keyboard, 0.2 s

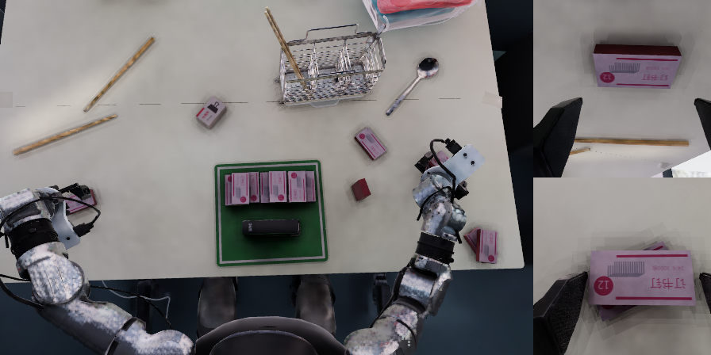R 401 834 198, 53 71 46, 66 -1 -75, 79. L -405 808 121, -10 97 24, -92 0 -39, 81. Camera 863, 1 98 21, 100 -1 0

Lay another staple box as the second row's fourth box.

R> x23
